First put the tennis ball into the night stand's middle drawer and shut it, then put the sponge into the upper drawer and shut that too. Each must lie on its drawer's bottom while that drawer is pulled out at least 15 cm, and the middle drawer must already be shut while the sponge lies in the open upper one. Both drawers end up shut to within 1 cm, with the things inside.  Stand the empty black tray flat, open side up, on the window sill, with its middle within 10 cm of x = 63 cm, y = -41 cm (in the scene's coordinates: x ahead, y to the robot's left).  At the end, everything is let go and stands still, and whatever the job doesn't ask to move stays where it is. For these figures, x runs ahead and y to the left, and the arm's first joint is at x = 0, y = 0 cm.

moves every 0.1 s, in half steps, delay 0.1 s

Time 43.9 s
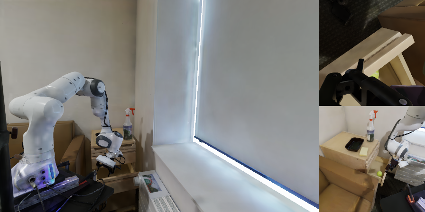C507 R397674532464593508408463516089e390508499

R499532441526512502500
R497556453527510498500
R493552463517506497500
R492568476515502495500
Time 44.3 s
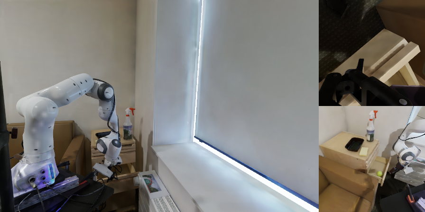C507 R398679525463590524411458520089e407512492

R493576490515498493500
R491586497518498492500
R490572499514498494500
R491576497514500494500
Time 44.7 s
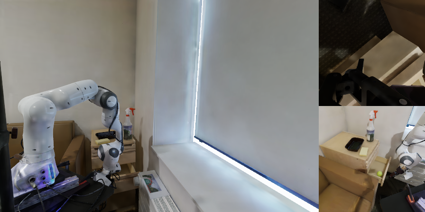C507 R398690523465588532411459518089e412523491

R497580500514502494500
R500588500517502494500
R503572497514500494500
R496566507510504493500
